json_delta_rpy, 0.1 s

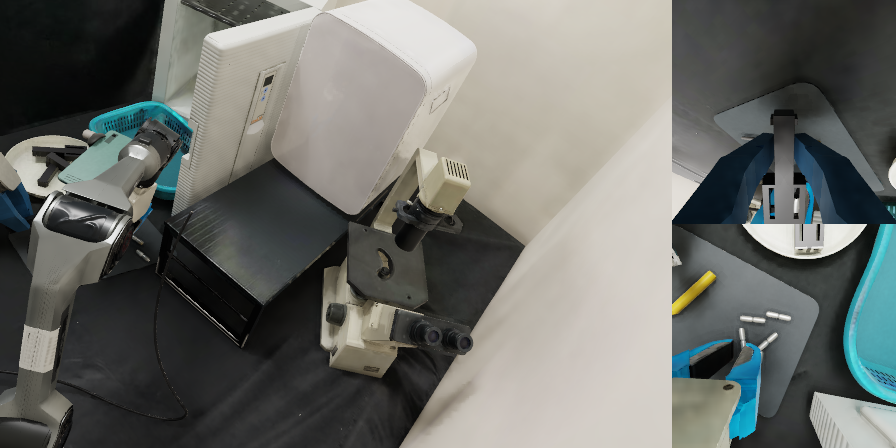R 350 -12 26, -3 23 -97, 97 24 3, 15. L 217 97 53, 18 -51 -84, 69 68 -27, 15. Camera -108 -560 879, 71 23 -67, 57 -75 35

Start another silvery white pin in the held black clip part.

{"right": {"position": {"x": -0.3, "y": -0.2, "z": -2.5}}, "left": {"grip": 0.07}}
